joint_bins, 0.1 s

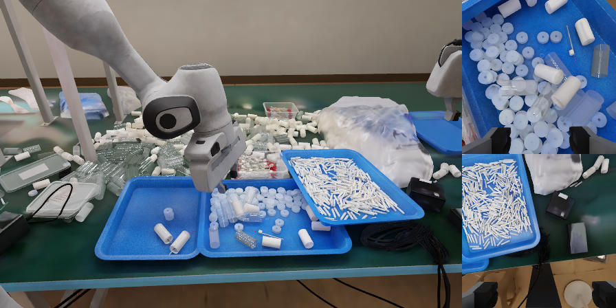R joints 1 -38 0 -159 0 120 46, 324 -391 302, -3 0 -100, 0 -100 0, 78. L joints 22 37 -53 -137 48 158 88, 381 67 86, -3 -23 -97, -93 36 -6, 49. Camera -168 14 498, 85 7 -52, 8 -100 0

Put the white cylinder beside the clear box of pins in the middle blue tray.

128 128 128 128 128 128 128 255 128 129 130 131 127 128 129 161
